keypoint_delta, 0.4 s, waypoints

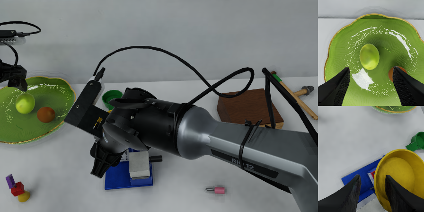R -115 436 317, -34 84 42, 39 -28 88, 36. L -381 428 490, 0 92 40, 100 -2 3, 63. Camera 540, -2 72 69, 100 3 0

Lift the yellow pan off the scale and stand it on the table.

R499499500497497507495500499 L498495498500500502491498500
